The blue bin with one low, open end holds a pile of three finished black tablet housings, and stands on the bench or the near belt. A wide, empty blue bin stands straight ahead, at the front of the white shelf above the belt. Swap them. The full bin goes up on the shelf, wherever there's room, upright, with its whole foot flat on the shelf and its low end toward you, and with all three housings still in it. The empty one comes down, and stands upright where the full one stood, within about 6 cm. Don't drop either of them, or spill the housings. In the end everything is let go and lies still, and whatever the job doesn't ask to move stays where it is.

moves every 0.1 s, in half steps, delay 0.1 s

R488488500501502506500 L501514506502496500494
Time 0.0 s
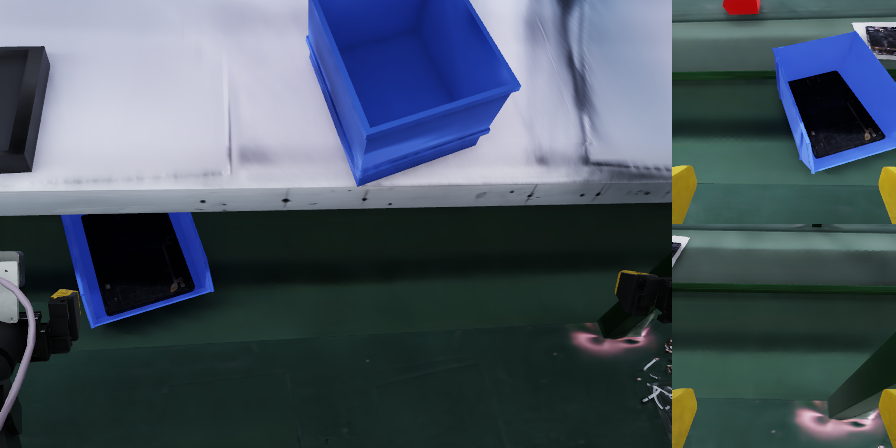C555 R645690366489556582599499514094 L421690342487552584599499516094

R475476502502502512500 L504528513506494501494
R457456501504504523500 L504546523510488502491
R449434502509508530500 L505554529514482500494
R439414502512512538500 L506570536516474501492
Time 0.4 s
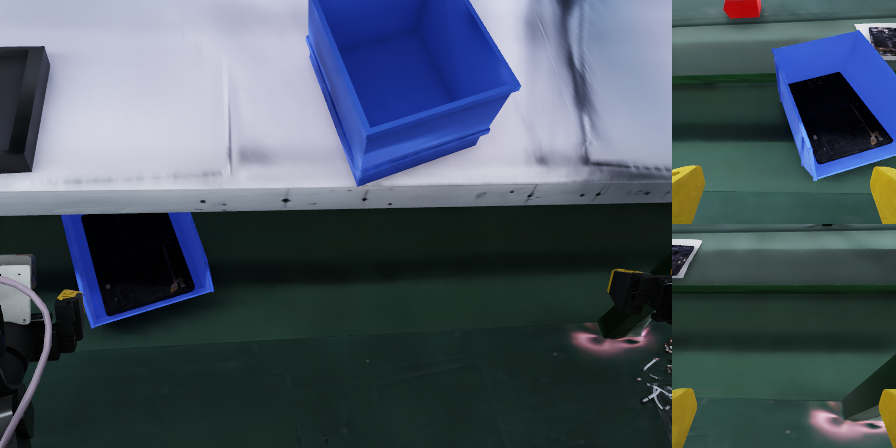C555 R640688366484555582599505516094 L423696345485549586599502517084

R435410501511516546500 L504584539518468499494
R433406499510518552500 L502592537520462499491
R433408499507518556500 L497592530520460499494
R435410499503518557500 L499590518518458499491
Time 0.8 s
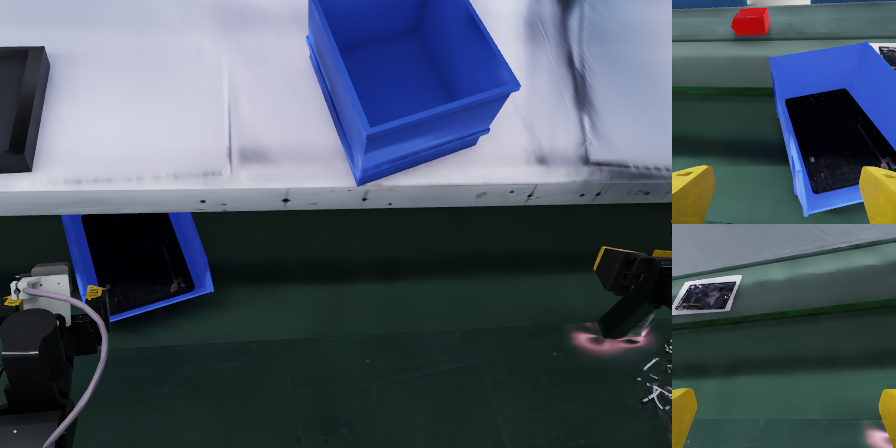C555 R627676366474547584596525516094 L427709354476536590597502525073

R436410497503518557500 L501588508516458501494
R436412495500518559500 L502580498516460501491
R438414496500518559500 L500576490516460503494
R438416496498518559500 L499566482514462502495
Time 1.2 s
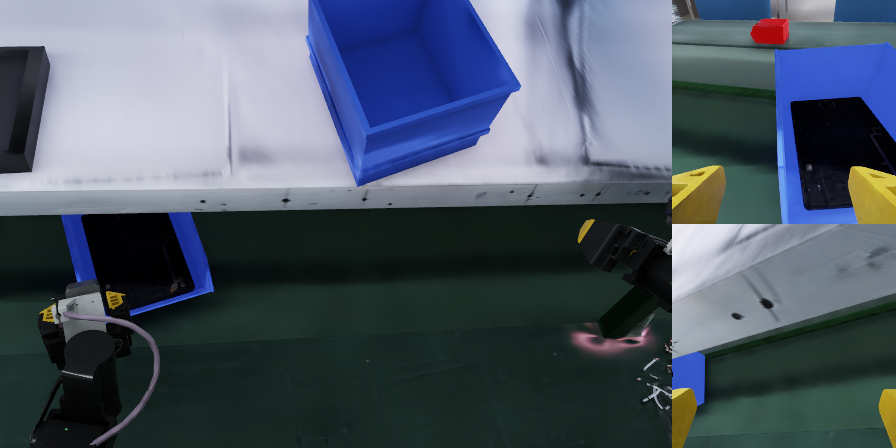C555 R612666366464540584587548514094 L432723358463524590593500538062

R438416496498518560500 L498562477510466502500
R438416494498518560500 L491546478510470502500
R440420494496518560500 L491538480508474501500
R438424496494518560500 L490528484504478501500
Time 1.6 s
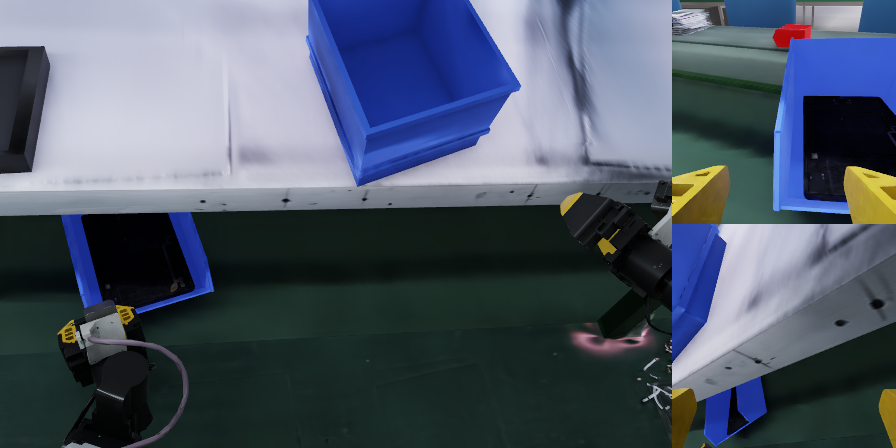C555 R598656365457533584571569510094 L433733356452517586587499549058

R436426497492518560500 L494522487504482499500
R434432497492518560500 L493508491505488497500
R434434497492518561500 L495504493505492497500
R431438499490518559500 L497498495505494497500
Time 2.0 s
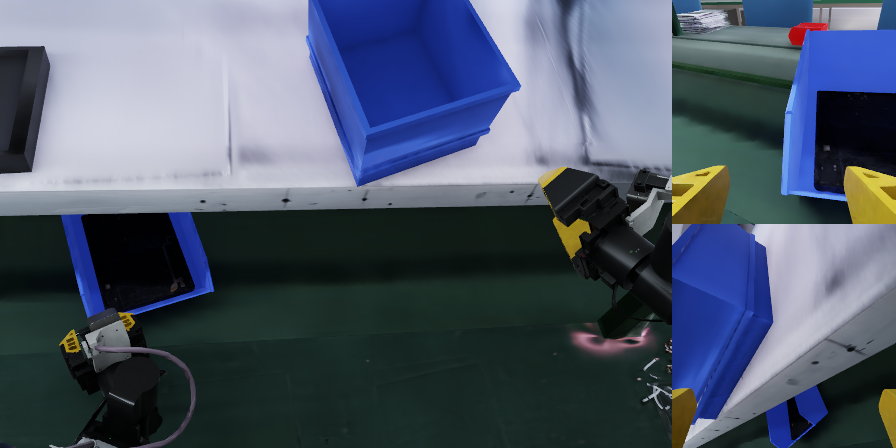C555 R583647364452524584551586504094 L433736354446516582584500555058

R431440501490518559500
R432446505490516557500
R436454508489516553500
R443458513490514545500
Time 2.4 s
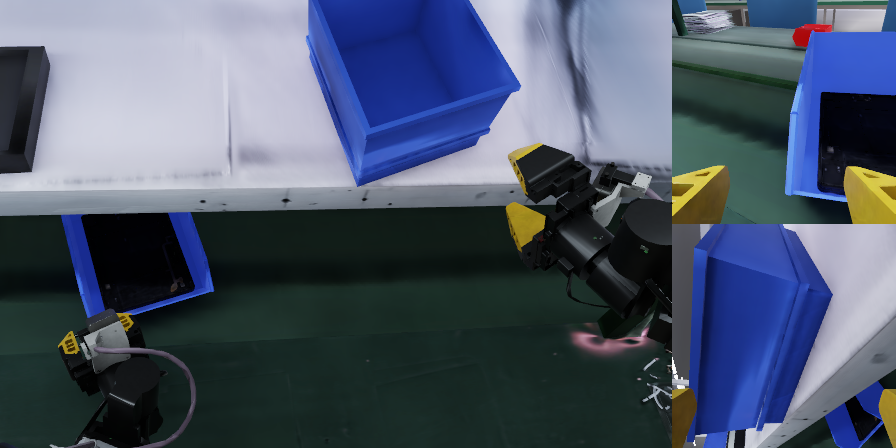C555 R568641364451516586527596498094 L433736354444516582583500556058

R446462517493512541500
R462470522497510532500
R474476522498508524500
R490478512499506516500
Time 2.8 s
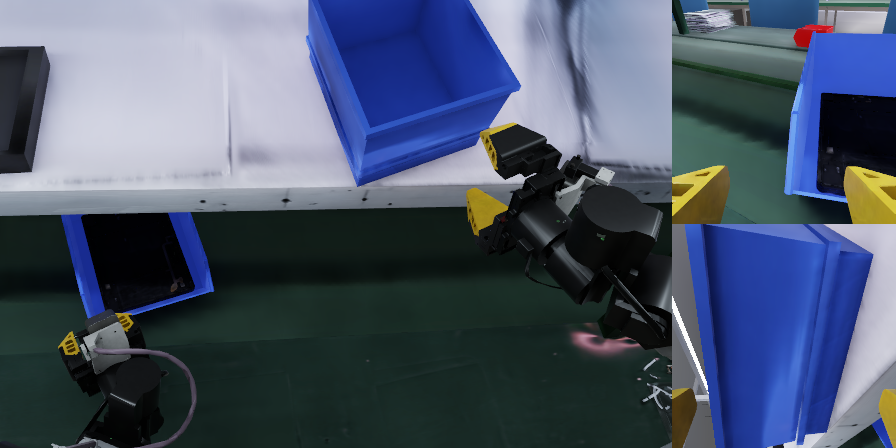C555 R558638368453512587511599493094 L433736354444515581582498557058

R501476506500504512500
R508474501502504511500
R510476500503504509500
R508480501501504506500
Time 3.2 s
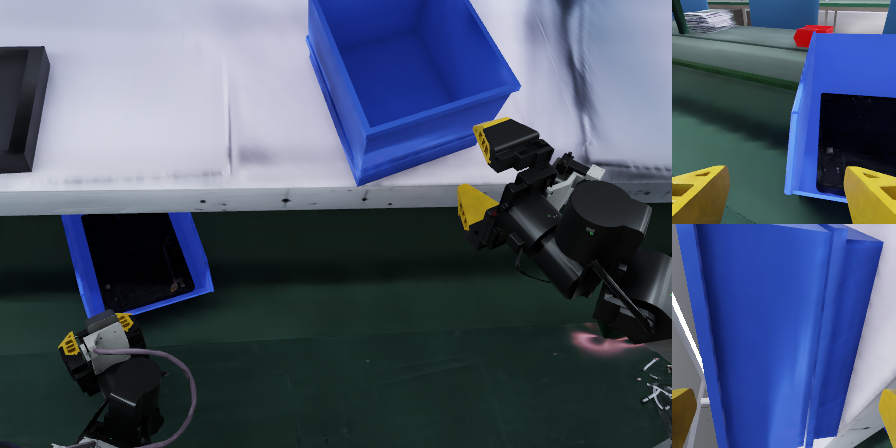C555 R556638369453511587508599492094 L433736354444515581582498557058

R508480501501504506500
R508486501501504506500
R504496501
hold
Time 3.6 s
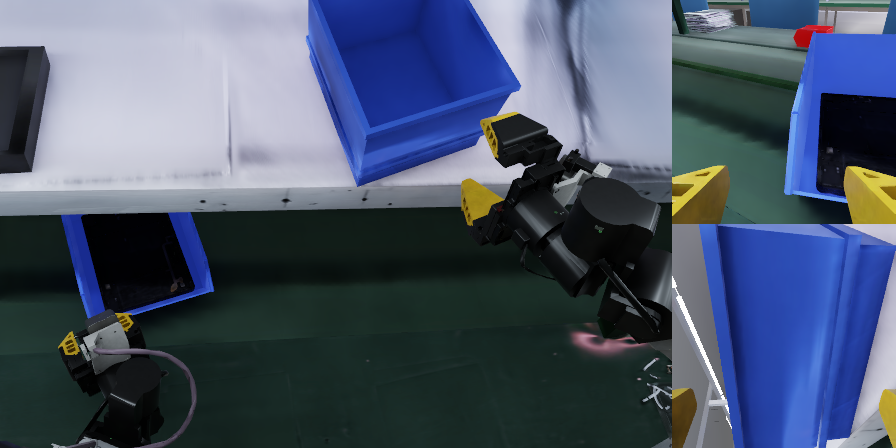C555 R557635369454509588505600493094 L433736354444515581582498557058

hold
hold
hold
L497504506500506502500
L492506513502508502500
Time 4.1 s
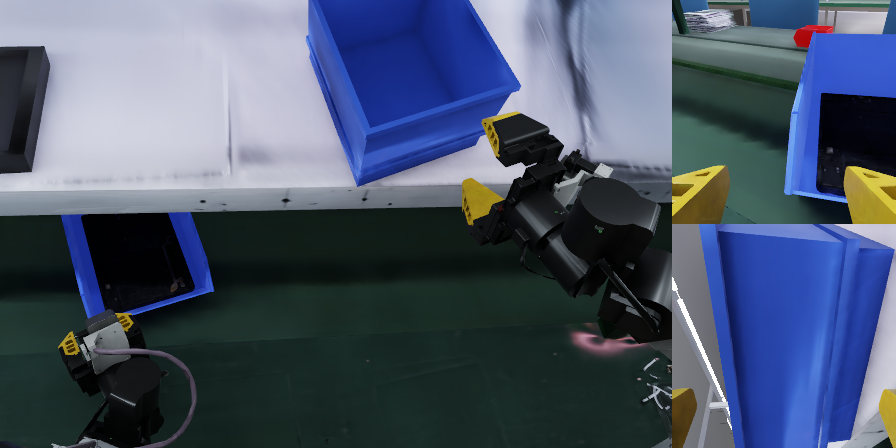C555 R557635369454509589505600493094 L433736354444515582582497557058

R491498507 L488516520497514504500
R484494513 L486522526495518505500
R478494525 L486522536495522505500
R477498531 L487524544495524507500
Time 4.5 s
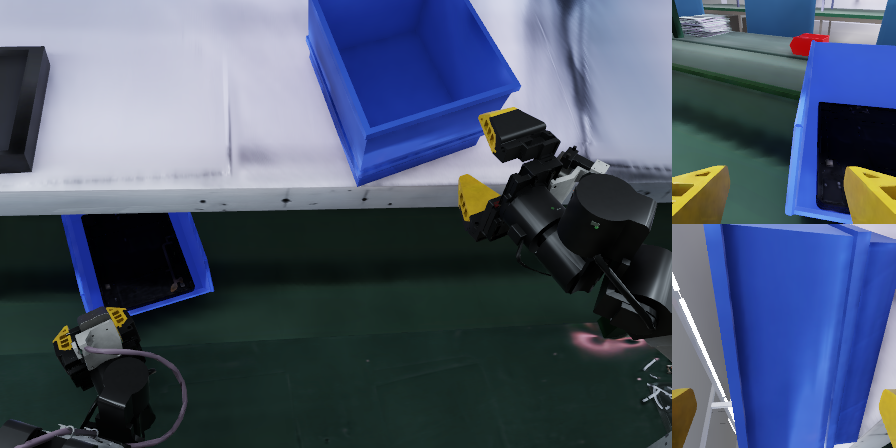C555 R555634370454508589504600493094 L430736357446512584584494555058

R480500533 L487526553495524507500
R482500534 L488522559495524505500
R486504526 L491514563497522504492
R487506520500494498500 L493506564502520502492
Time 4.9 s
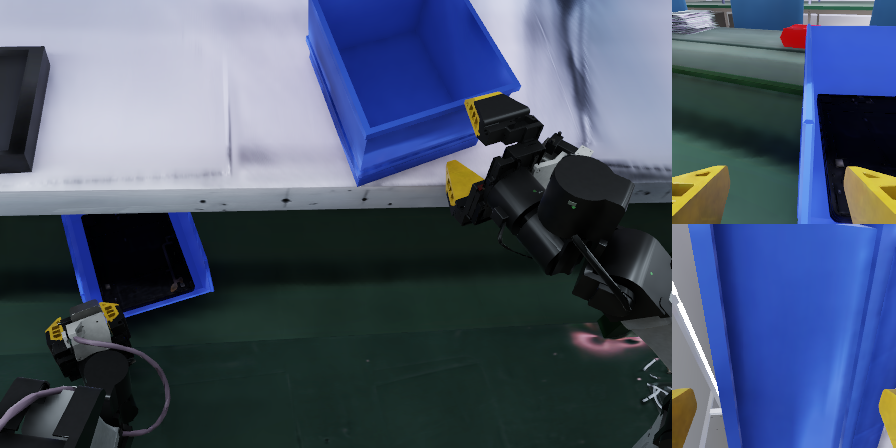C555 R552634375456508590504600493094 L425742363452514586587497549056

R490516512500494498500 L495504556504516503491
R492520509500494500500 L496506548502512502494
R493530505499494496500 L498504538502508502491
R500528500499494496500 L497500532504506503494
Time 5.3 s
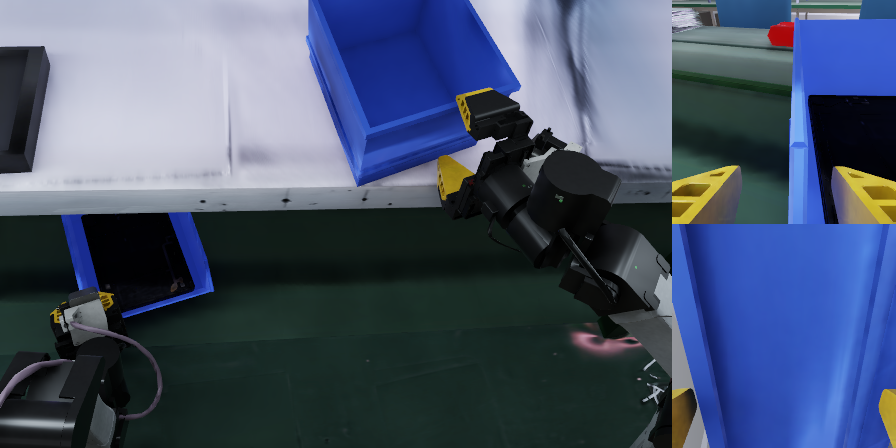C555 R550636378456508589503600493094 L424745370456514589589497545044

R505516497499494496500 L494502521
R504516499499496494500 L495504515
R501514508497496493500 L496506512495504503500
R495514515497496493500 L496506512495504503500
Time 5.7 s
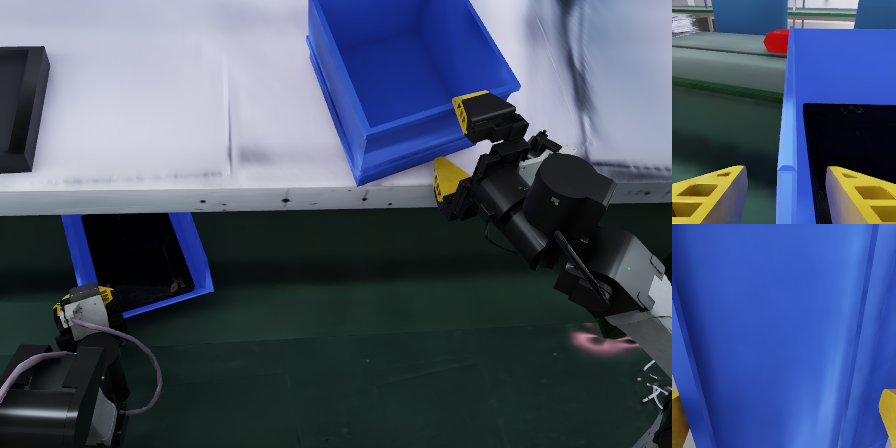C555 R550637378455507589502600494094 L424744372457511590590495544040

R494510521497496493500 L496506512495504503500
R490510525499496494500 L496506512495504503500
R486506522499496496500 L496506512
R485504518499496496500 L496506512
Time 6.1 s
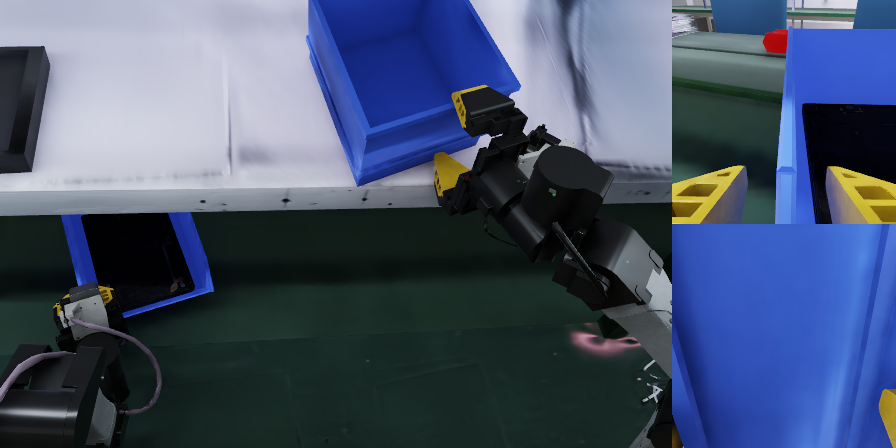C555 R550637381455508589503600493094 L424744372458511590590495543040

R488504512499494496500 L494506511
R490506511 L497506508
R492508509501496496478 L497508504496500501460
R492508509501496496478 L498508502496500501460
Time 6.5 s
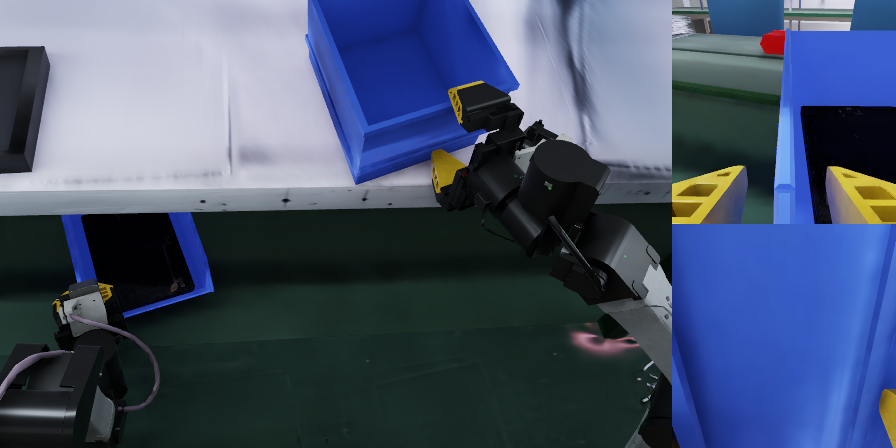C555 R549636381455509589504600492092 L424743374459511591591496541027

R492508509501496496484 L495510495496498501486
R492508509501496496484 L501510496498500500494
R492508509500496498484 L501510496498500500494
R493508507 L501510496496500499494
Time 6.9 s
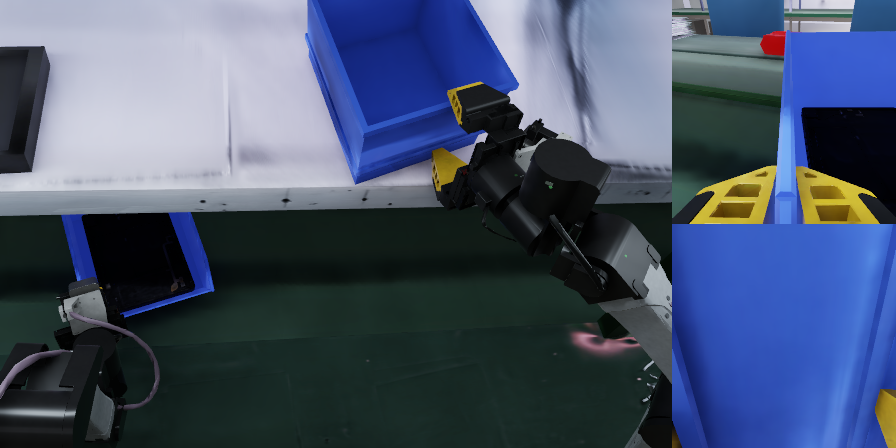C555 R549636382454509589504600492090 L423743374459511590591496542007

R495502503 L501504496
R500494500502498498490 L501498494
R503484496504498499490 L501488494
R508474491506498501490 L501480492
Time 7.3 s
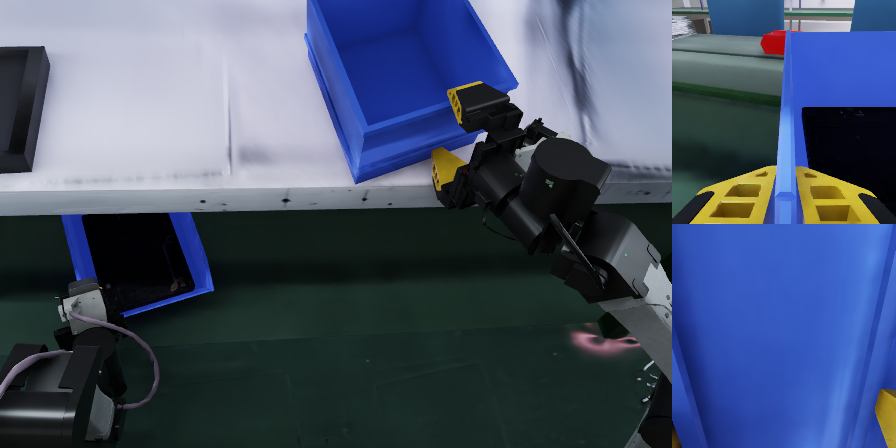C555 R549636382454509588504600492090 L423743374459512590591496542007

R512462486508498501490 L504470488
R517452481512500502490 L502462486
R522446475513498504490 L503454484
R527440472515498505490 L503446484507500505494
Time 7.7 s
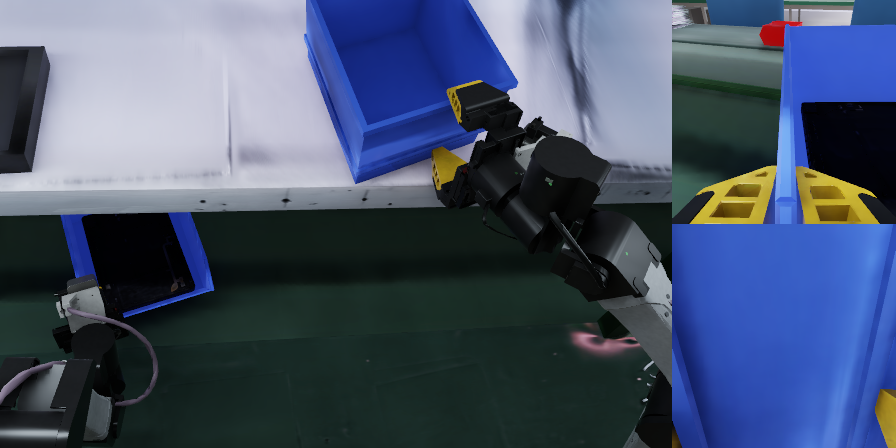C555 R549636382454509588504600492090 L423743373459516590591496542007

R527440472515498505490 L503444484509500506494
R529442472513500506490 L502442486511498506494
R529442474513500506490 L502442486512498504494
R529442474513500506490 L502444488513498504494
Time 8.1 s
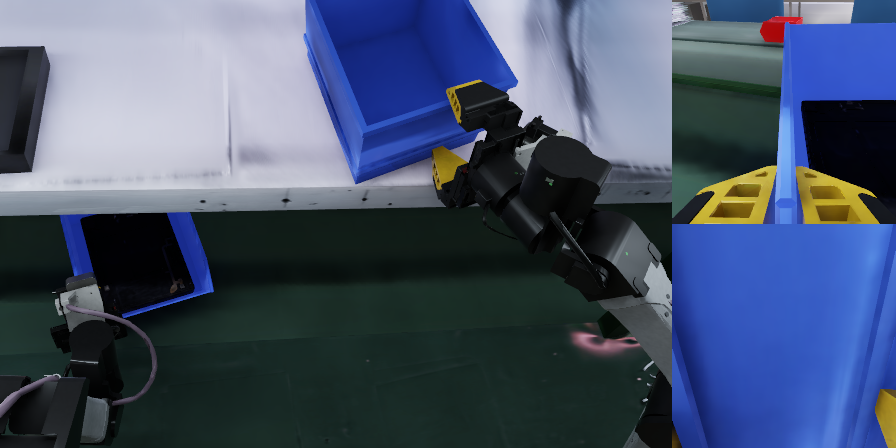C555 R549636382454509588505600493090 L423741372459519589591498542007

R529442474513500506490 L502442488515498505494
R529442474513500506490 L502436490518498501494
R529444474513500506490 L501428492522498502494
R528446476511500508490 L501430494522498502494
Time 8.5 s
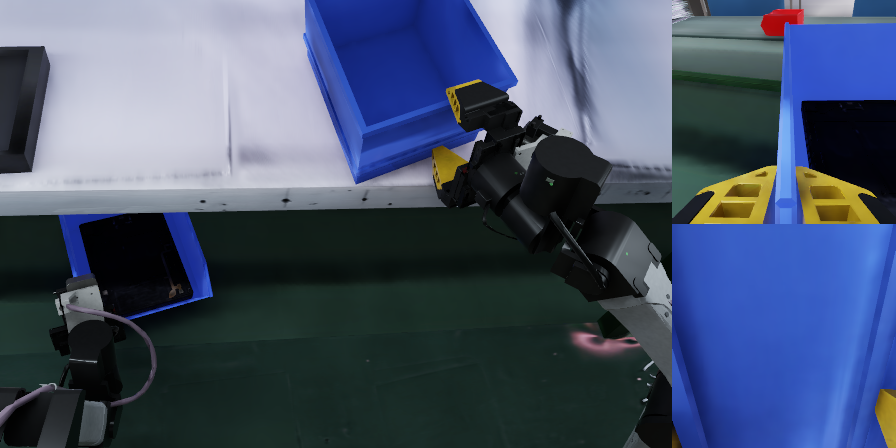C555 R549636382454509588506600494090 L423741370459522588591501542007

R528450478509500510490 L503434496522498500494
R528454480506502511490 L503434496524498500494
R523460486504502513490 L503436496524498500494
R516472490502502512490 L503436496524498500494
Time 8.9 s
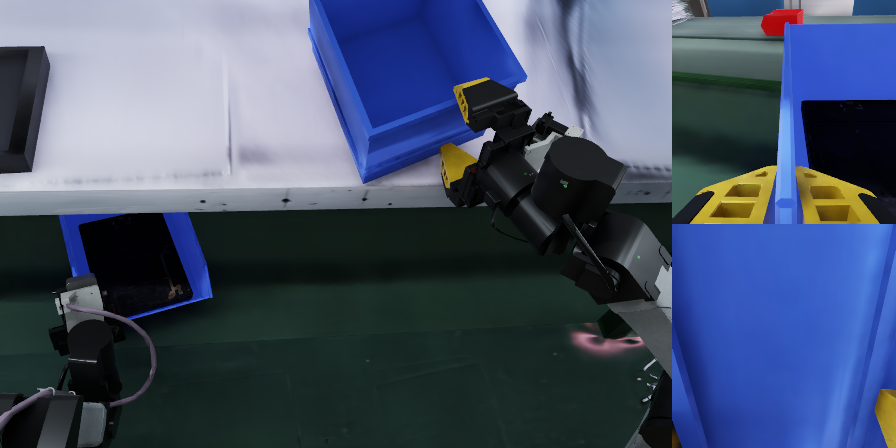C555 R551632380453506588507600498090 L423740370459522588591502542007

R509488497501500508490 L500440498523498498494
R497504504 L500442502523498496494
R489514506 L501446506521498495494
R487522508 L501452508519498493494
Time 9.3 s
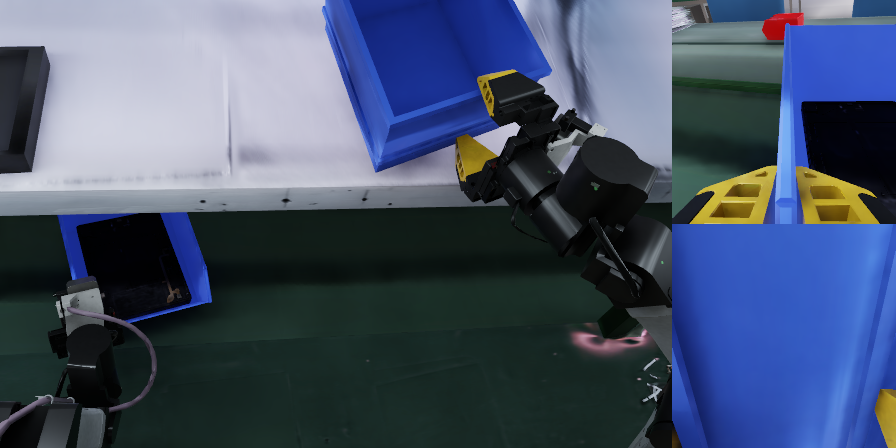C555 R554626378454501589502600500090 L423739369459521589591505541007

R487522508 L500456510520498491494
R485522508 L498464510518498491494
R487522508497498495490 L498472510514498490494
R487518506 L501480508510498491494
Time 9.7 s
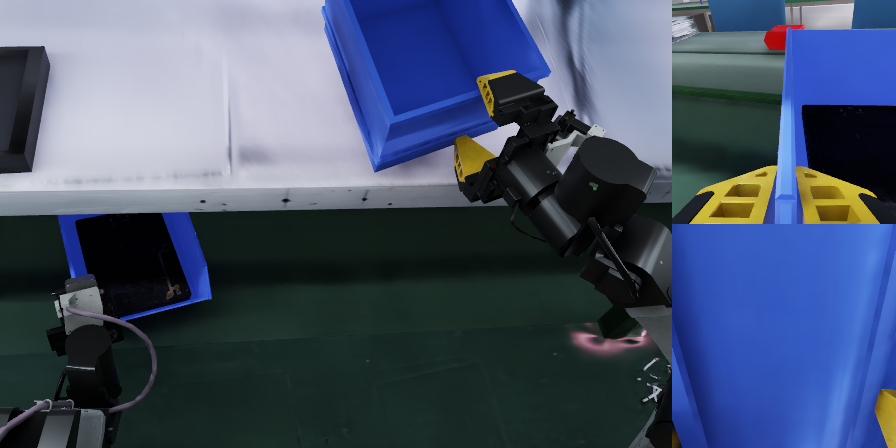C555 R554627378454501589501600499090 L423736369458517589591503542007

R491514507 L501484508507500495494
R493506505 L501488508
R493506503 L501490508
R493506503 L501490508
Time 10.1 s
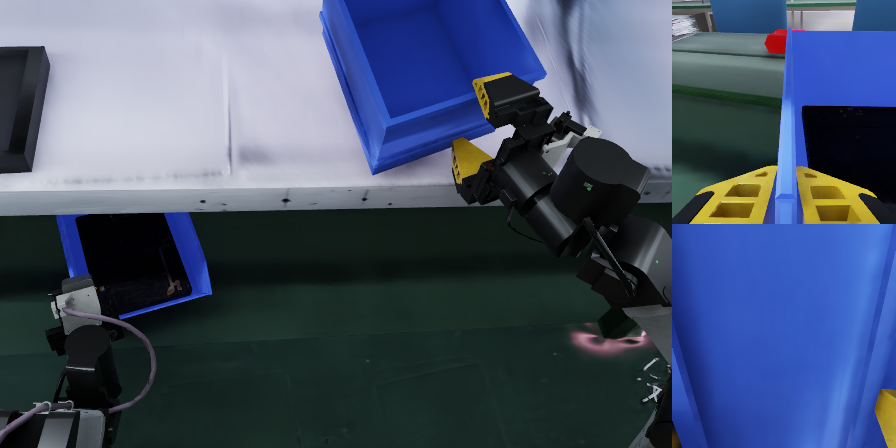C555 R553628378454502589502600499090 L423735369458516589590499543007

R495506503 L501490508
R495506503 L501494506
R495506503
R495506503
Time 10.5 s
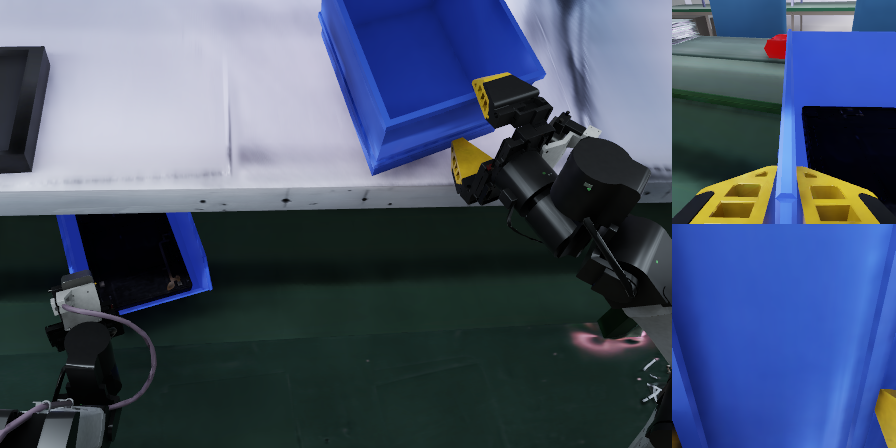C555 R553628378453502589502600499090 L423733370458514590590499543007

R495506503
R495504503
R498502502
hold
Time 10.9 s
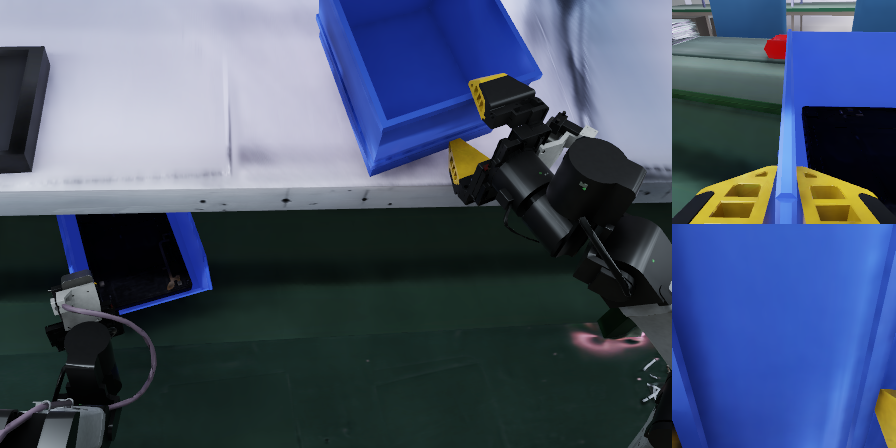C555 R553629379453503588503600498090 L423733370458514590590499543007

R502496498
R504496499
R504496499
R518494499 L500496498
R533490499500496500490 L505488495498500498494
R554488495500492500490 L512474492498504498494
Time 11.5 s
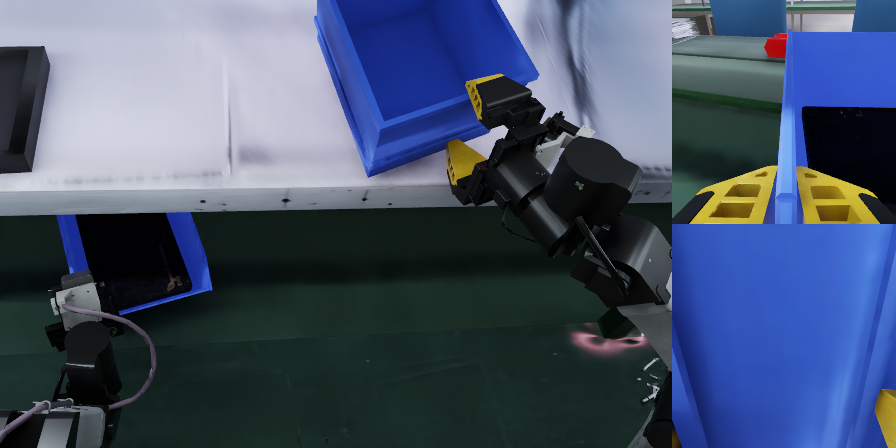C555 R552630379453504588504600498090 L423734370458516589590499543007

R577476489500490502490 L520458489503506496494
R602460474503488507490 L532440489507512495494
R615444466507488509490 L543432487509518495494
R621444455508486512490 L556428481509526495494
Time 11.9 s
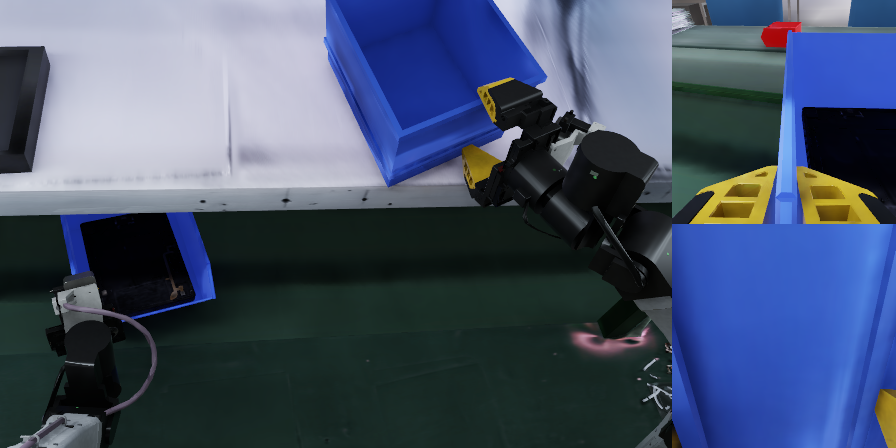C555 R560634382449509586507600494090 L425731366460521589592501540007

R618452451509484510490 L568428479507532495494
R600468450507482507490 L586426468505542495494
R579480450506480503490 L598422462505550495494
R556492455504480501490 L606420449505556495494
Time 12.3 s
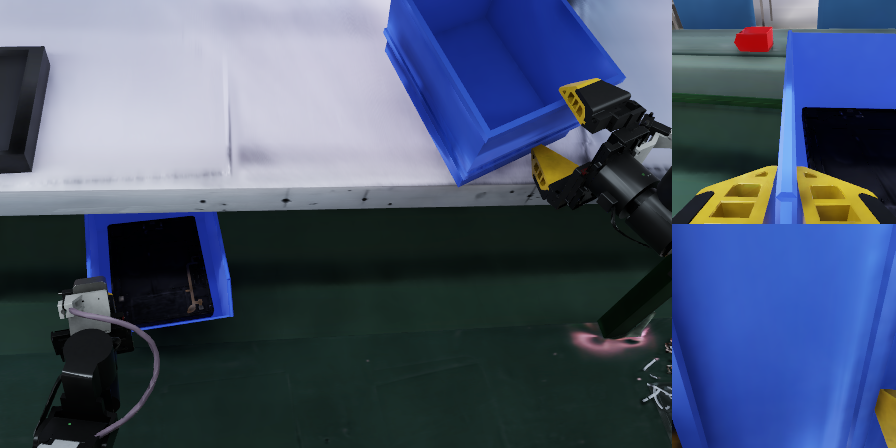C555 R581628378447504585502600496090 L435723360474523594596500526007

R543498459502482500490 L609418443505560497494
R531498463502484500490 L607420433504564499494
R528496466504488501490 L602424426504566499494
R517490470504490501490 L597428417502566500494
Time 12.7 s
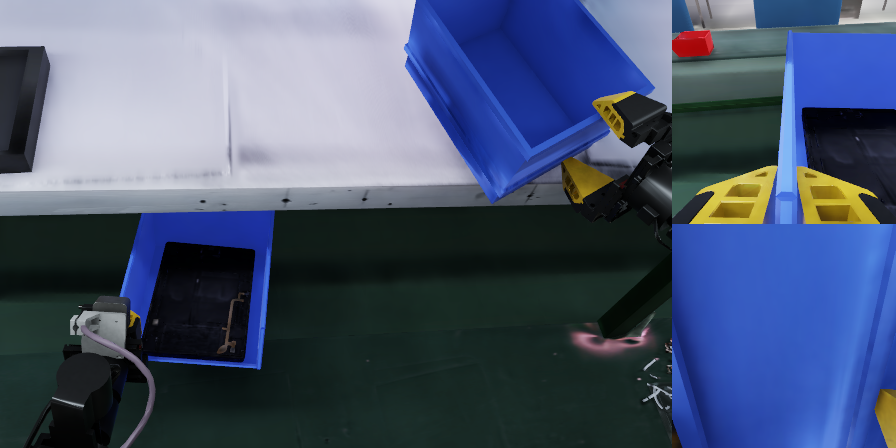C555 R588629374442505581502600495090 L449713349502526597600497499007

R512488476506492501490 L596430411500566500494
R508486479506494501490 L593422402498568502494
R509486481506496501490 L590416397498570500494
R511486484 L582396398500566500494
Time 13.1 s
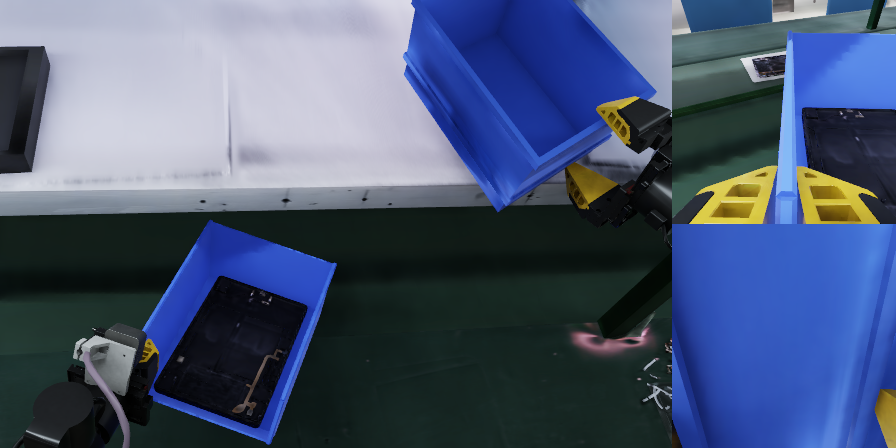C555 R589629373440505579502600495090 L461703334530529591595496470007

R511486484 L575382401502564498494
R511486486 L565370416503556496494
R506488491 L556368430503548496494
R503494496 L547368449501540496494
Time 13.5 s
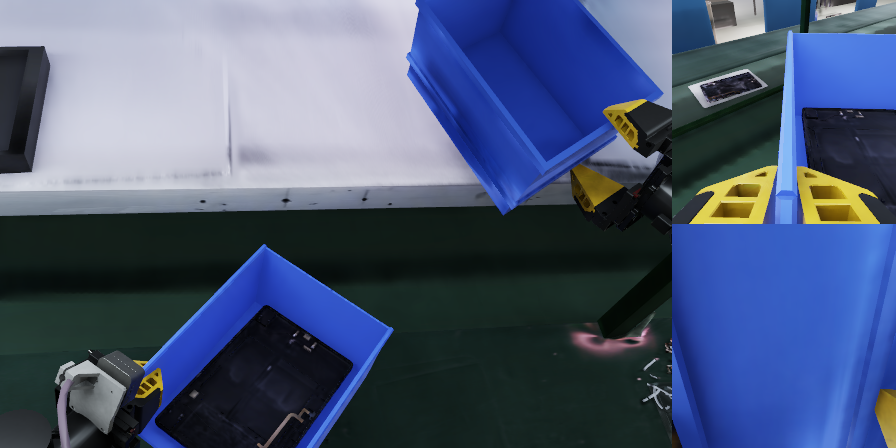C555 R590627371439504579502600497090 L468680318553523582584496446007

L541378470496532499494
R497504506 L536390492492522501494
R497504506 L531398507491516503494
R497504504 L522408524489508502494
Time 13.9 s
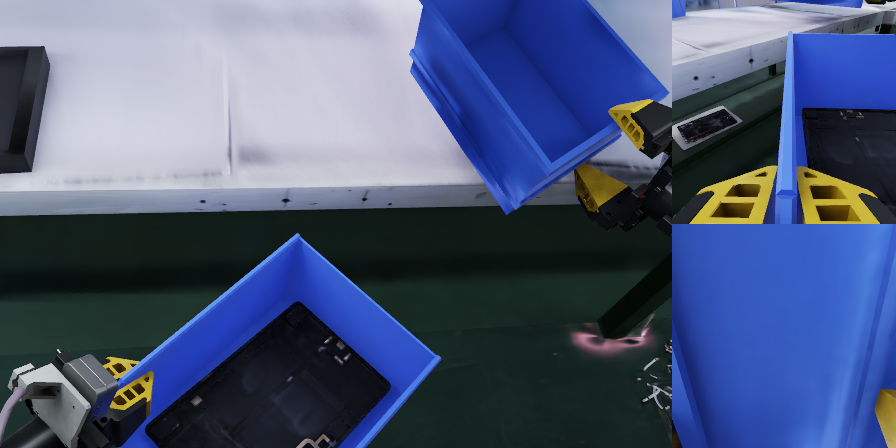C555 R591627370439502579501600498090 L471653308565515575576497435007

R497504504 L516416539489498502494
R497504506 L515428557488492502494
R497504504 L512440573485486504494
R499504504 L499458603483472505494
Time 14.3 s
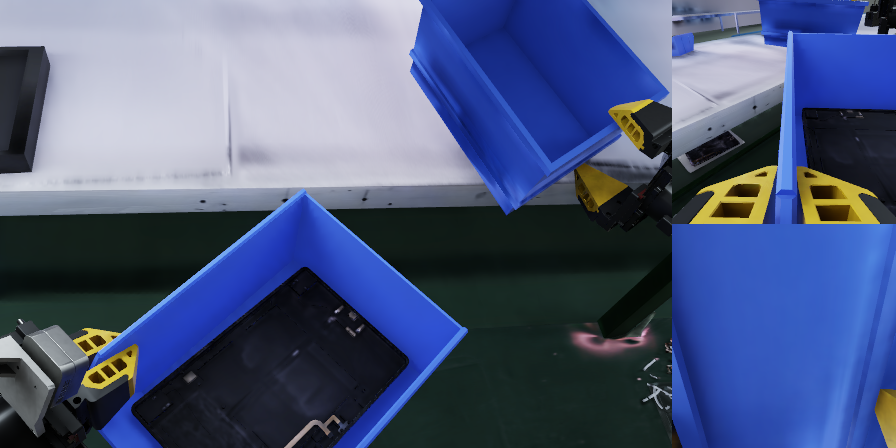C555 R591627370439502579501600498090 L471632306564510576577497436007

R499504504 L490470630483458507494
R497504504 L479488653481448507494
R499504504 L466504669481438507494
R499504504 L457520673481436505494
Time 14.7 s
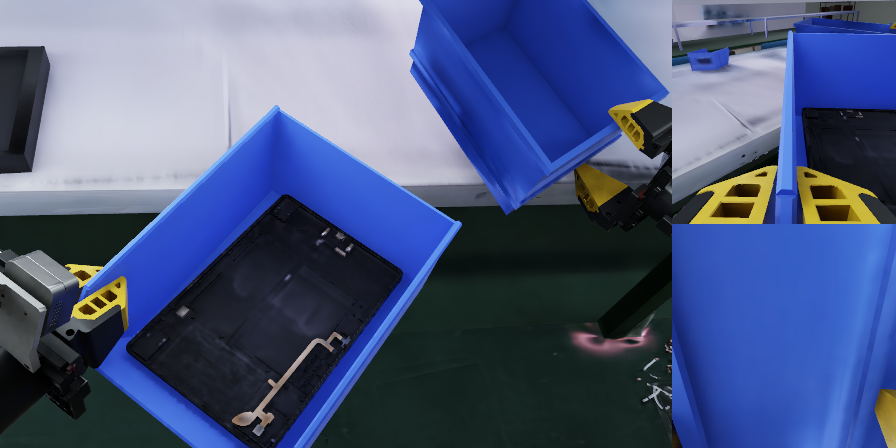C555 R591627370439502579501600498090 L468620318551509586586497449007

R499504504 L450530676481434505494
R499502504 L443524661487436504494
R497502504 L441514648494440501494
L443512636496448497494
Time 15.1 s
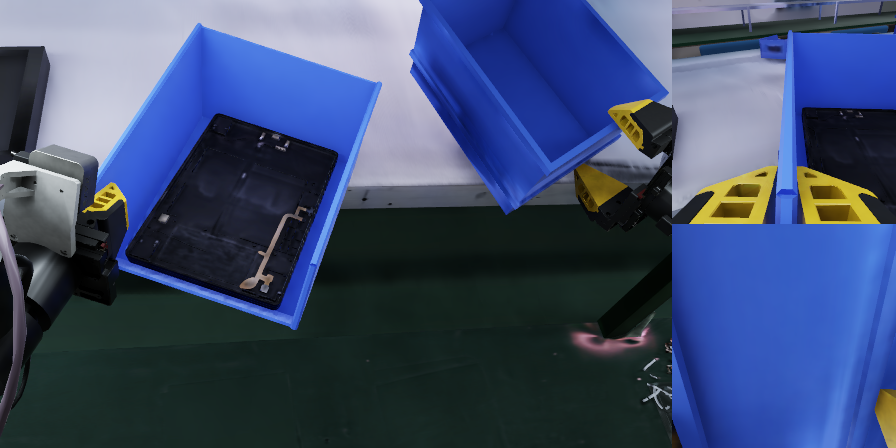C555 R591627371439503579502600498090 L459621340521515597598497480007

L446516631496452497494
L455522624496460499494
L462526621494468499494
L470530608494476499494
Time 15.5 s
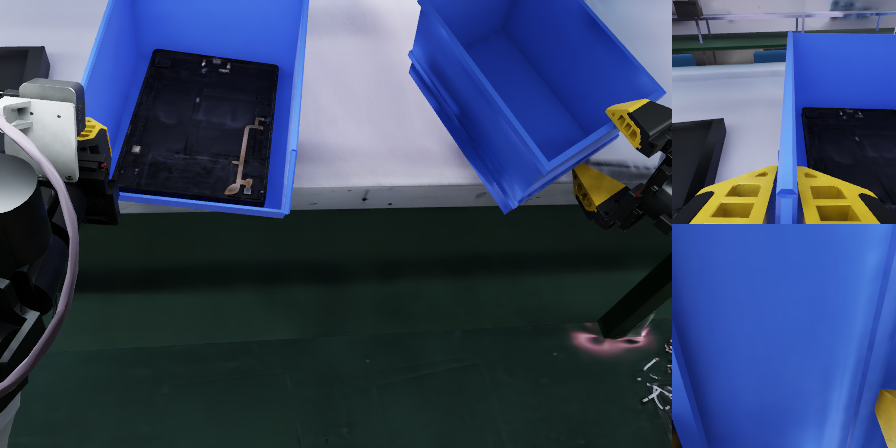C555 R590627371439503579502600498090 L451619356497511599600496503007

L478530598494482499494
L486526583494488499494
L492526572494492499494
L497522554494496499494
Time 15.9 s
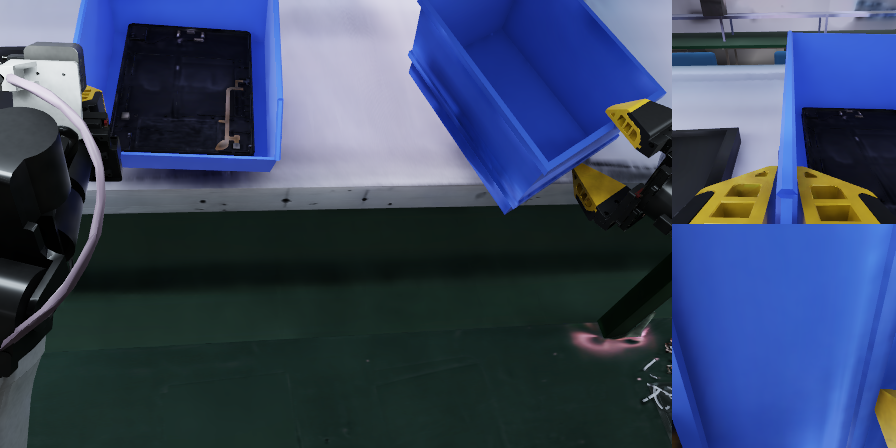C555 R590627371439503579502600498090 L447621367488511599599497512007

L499522540
L499516530
L499516528
L499516528
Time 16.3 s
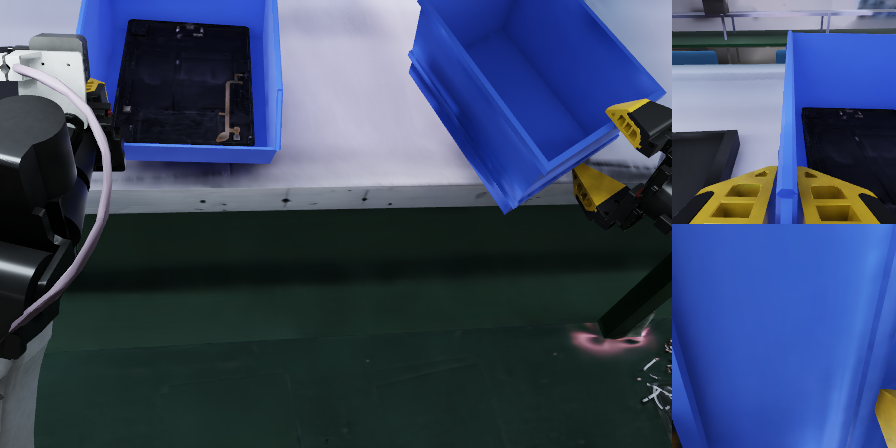C555 R590627371439503579502600498090 L447621369488512599599496513007

L499520530
L501526531494498501494
L502522525494500501494
L502516514
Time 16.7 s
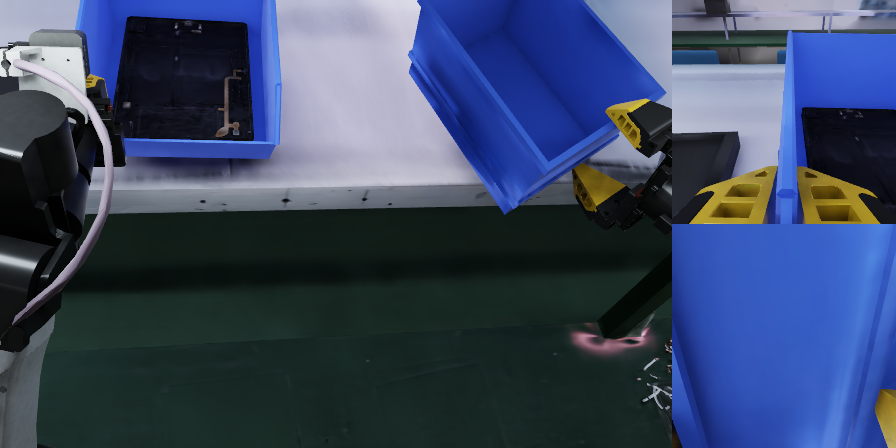C555 R590627371439503579502600498090 L446622371487512598599496513007

L501510508
L501508504
L502506502
L502506502
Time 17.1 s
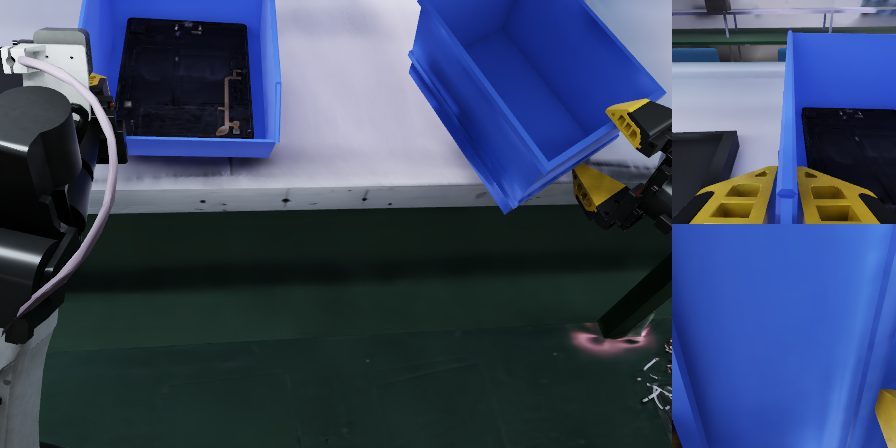C555 R590627371439503579502600498090 L446623373487513598599497514007

hold
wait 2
R494498485500496500490 L502504498
R489500470500490500490 L502508500
R482500450500482500490 L501510496498500498494
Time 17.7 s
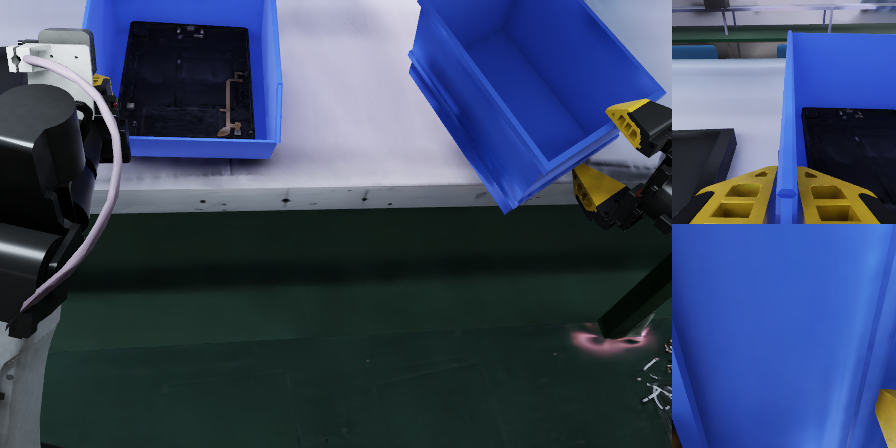C555 R590627371439503579502600498090 L447625375487515598599497514007

R477500433500474502490 L497502483
R472502410502466502490 L498498477502500498494
R470502398502460502490 L499504480
R466502385502454502490 L499508482500502498494
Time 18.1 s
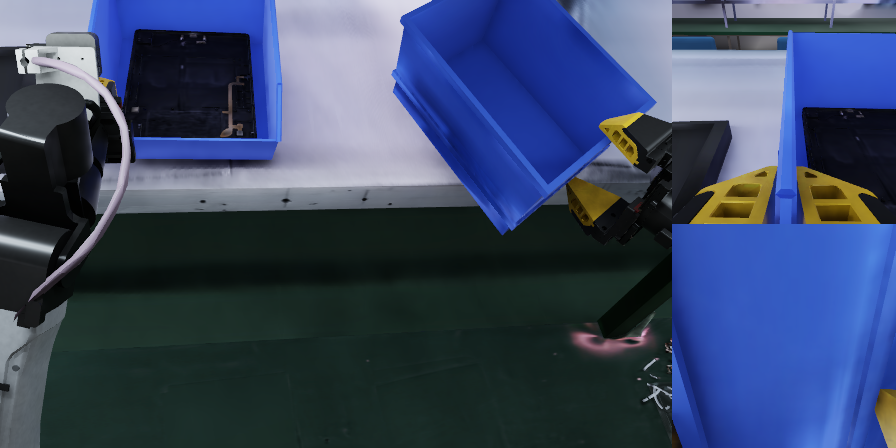C555 R587628364431503573502600498090 L447629377487517598599495514007

R463504380502450502490 L500512486
R460514374500444500490 L500516488
R457522371498440500490 L502520490494502499494
R453532370496436497490 L501524492492502501494
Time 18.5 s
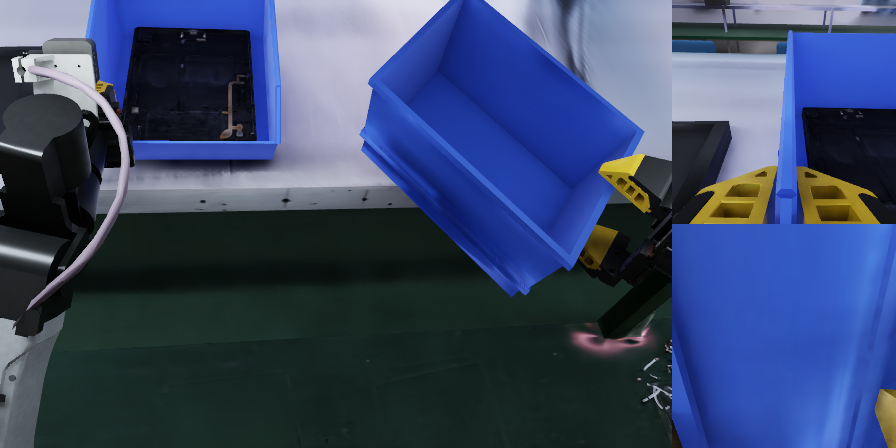C555 R582627347416500554500600500090 L447629376487514598599494514007

R448538372497432495490 L501526494492500501494
R441550379497432493490 L501528494492500501494
R434558386497432493490 L501530494490500500494
R417582405498436488490 L503530496490500500494
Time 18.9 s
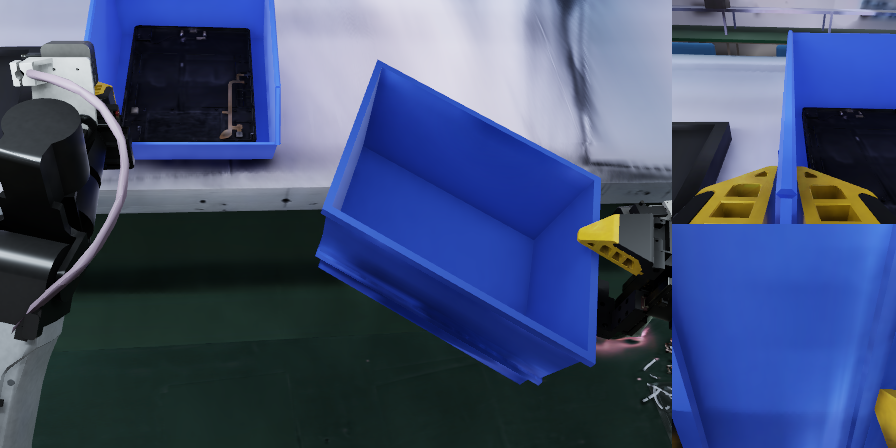C555 R574633329403501524501600499090 L447629375487512598599493514007

R403602423499438484490 L503530496490500500494
R390620455499448480490 L503530496488500502528
R379634482500456476490 L503530496488500502528
R377642506498468473490 L500536498485500508518
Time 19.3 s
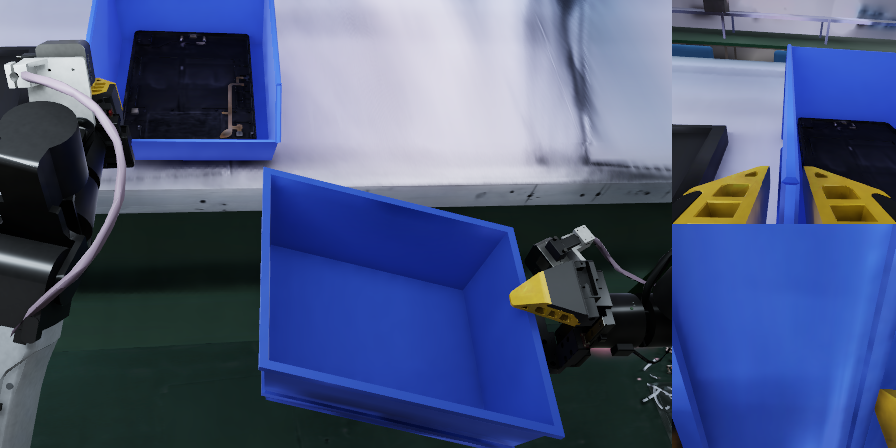C555 R559645319400506494506600500090 L447626374488509599598488513024

R382640517500474476490 L501554518477500514500
R386630526501482482490 L504568537475500518500
R392620529502484486490 L506558539479500517500
R395616533502490488490 L506538513484500513500
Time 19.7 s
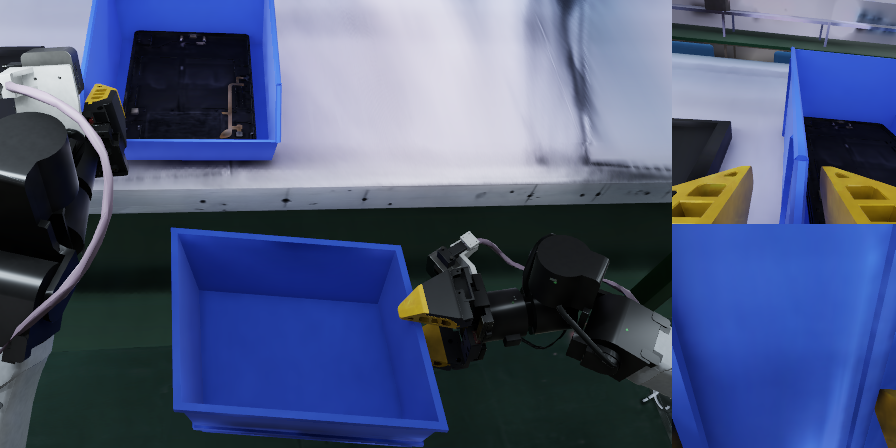C555 R538667326402516485517599500090 L446627372488511599598487514034

R396618537502492488490 L505516485490500511500
R397614546500498490490 L506496454495500507500
R398606554501504492490 L507488434495500505500
R398590564503510496490 L508476416
